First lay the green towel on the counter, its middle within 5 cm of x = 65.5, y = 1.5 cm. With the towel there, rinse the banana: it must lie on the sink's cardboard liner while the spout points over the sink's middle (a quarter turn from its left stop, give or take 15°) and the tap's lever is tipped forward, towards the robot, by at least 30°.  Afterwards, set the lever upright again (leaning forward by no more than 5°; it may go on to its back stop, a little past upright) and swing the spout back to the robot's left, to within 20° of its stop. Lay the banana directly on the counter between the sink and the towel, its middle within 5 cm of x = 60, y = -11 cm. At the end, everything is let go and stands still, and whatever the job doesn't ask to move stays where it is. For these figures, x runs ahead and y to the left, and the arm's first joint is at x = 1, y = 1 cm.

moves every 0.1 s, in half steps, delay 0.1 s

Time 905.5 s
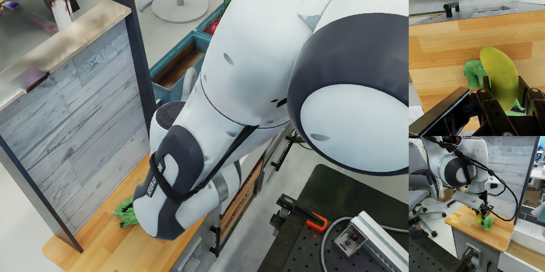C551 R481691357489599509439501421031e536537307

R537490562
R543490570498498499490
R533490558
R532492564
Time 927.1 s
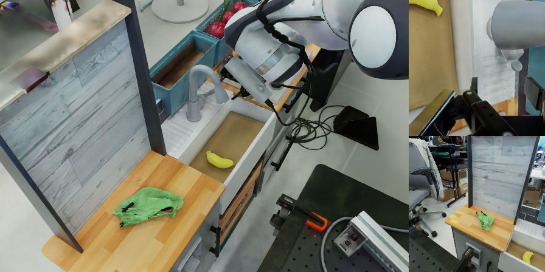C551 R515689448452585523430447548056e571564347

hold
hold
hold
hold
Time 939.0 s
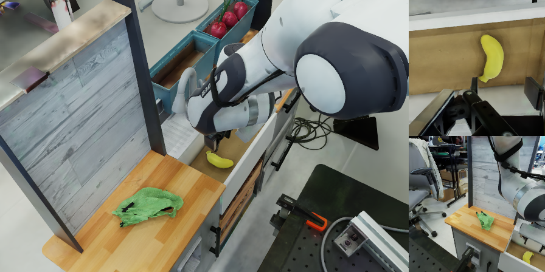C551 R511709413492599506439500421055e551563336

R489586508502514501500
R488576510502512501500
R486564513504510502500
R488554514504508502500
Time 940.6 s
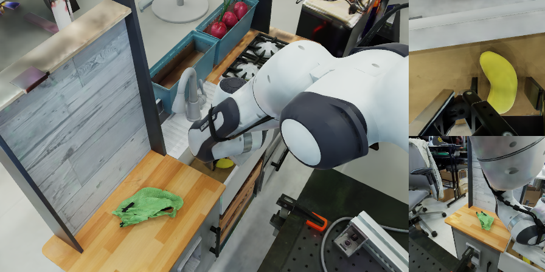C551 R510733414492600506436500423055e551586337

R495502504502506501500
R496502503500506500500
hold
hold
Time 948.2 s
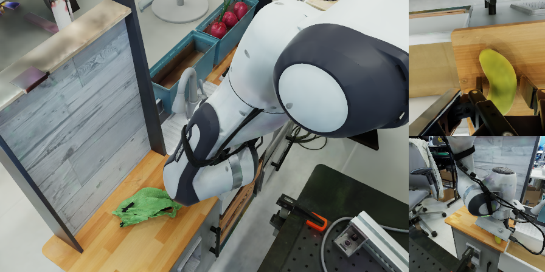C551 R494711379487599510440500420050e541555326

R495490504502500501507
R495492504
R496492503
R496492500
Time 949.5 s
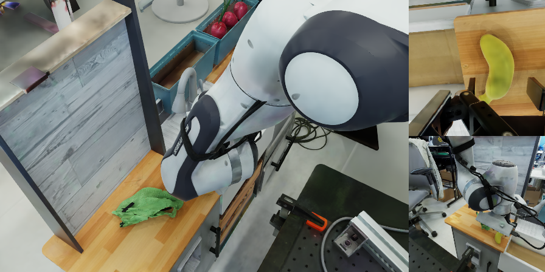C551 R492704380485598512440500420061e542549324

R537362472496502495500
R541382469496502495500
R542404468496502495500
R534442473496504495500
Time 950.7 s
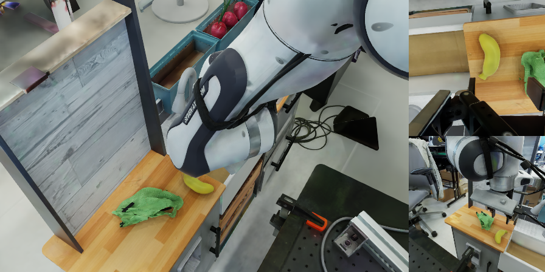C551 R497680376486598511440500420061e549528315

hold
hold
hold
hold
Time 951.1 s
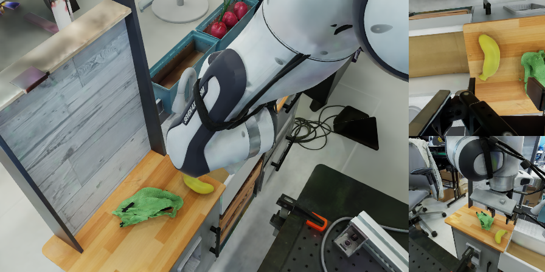C551 R497680376486598511439500421061e549528315

hold
hold
hold
hold
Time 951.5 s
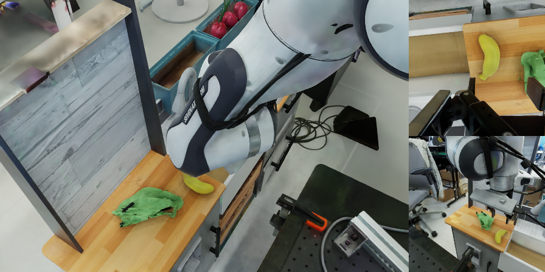C551 R497680376486598511439500421061e549528315

hold
hold
hold
hold
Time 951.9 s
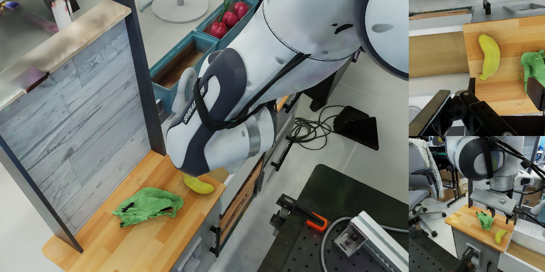C551 R497680376486598511439500421061e549528315

hold
hold
hold
hold
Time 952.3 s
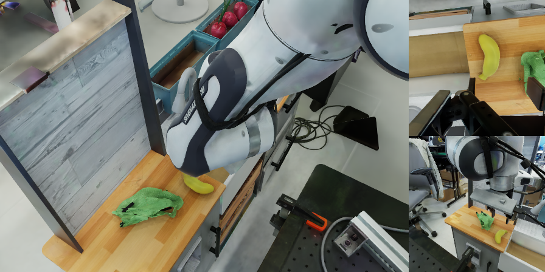C551 R497680376486598511439500421061e549528315

done
